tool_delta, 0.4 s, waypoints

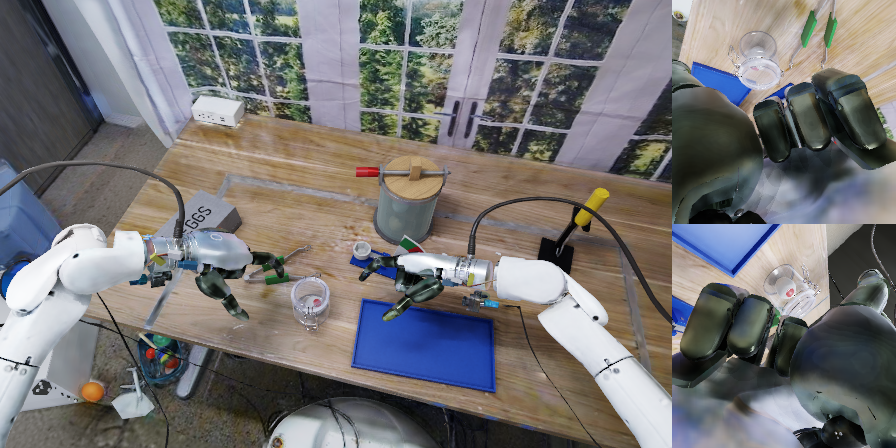R 84 757 381, -69 57 -44, 37 -25 -90, 91, tips -46 -117 242, -45 -226 241, -13 -141 144, 13 -141 142, 25 -150 134. L -146 711 371, 28 94 -20, 55 1 84, 87, tips -49 119 239, -49 222 235, -10 148 141, 10 148 135, 28 157 124. Camera 895, 0 80 60, 100 0 0

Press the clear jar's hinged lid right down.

done
